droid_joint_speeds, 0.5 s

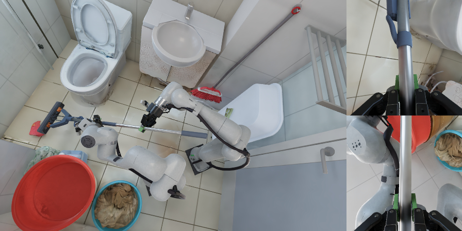R joints 14 -14 21 -116 74 95 12, 261 279 670, -49 79 -37, -16 -50 -85, 21. L joints 13 -17 27 -137 -34 138 -16, 463 503 456, 57 -15 -81, 80 -15 59, 22. Camera 27 414 1599, 26 -34 -90, -37 -90 24

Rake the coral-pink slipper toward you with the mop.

[0.03, 0.30, 0.06, 0.09, -0.01, 0.18, -0.27, 1.00, -0.09, 0.34, 0.11, 0.19, -0.38, 0.12, 0.37, 1.00]
